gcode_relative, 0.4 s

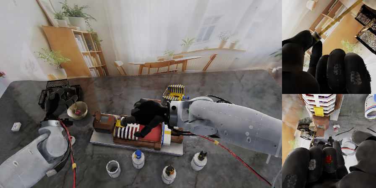R 396 21 180, -31 53 -79, -62 -74 -26, 37, tips -20 -127 218, -5 -166 203, -6 -114 116, 1 -118 100, 4 -112 83. L 582 280 168, 65 -76 -4, 75 64 15, 12, tips -6 158 190, 0 165 181, -14 134 98, -5 130 90, 3 129 80. Camera 93 -19 711, 66 1 -75, -1 -100 -2

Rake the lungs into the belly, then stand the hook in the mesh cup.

T1 G91 G1 X0.0 Y0.0 Z0.0 A0.0 B0.0 C0.0 S39.3
T2 G91 G1 X1.4 Y8.1 Z-7.2 A-4.5 B0.9 C-0.2 S0.0
